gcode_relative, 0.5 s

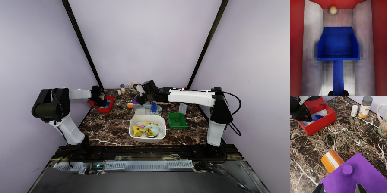R 298 69 223, 54 63 -56, 76 -65 0, 40. L 388 408 56, 41 0 -91, 0 -100 1, 12. Camera -170 14 643, 76 -1 -65, -1 -100 0

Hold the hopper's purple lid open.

T1 G91 G1 X-12.9 Y-16.8 Z4.1 A-2.1 B1.2 C-0.8 S39.6
T2 G91 G1 X-0.1 Y0.0 Z0.7 A0.0 B-0.4 C0.0 S35.8
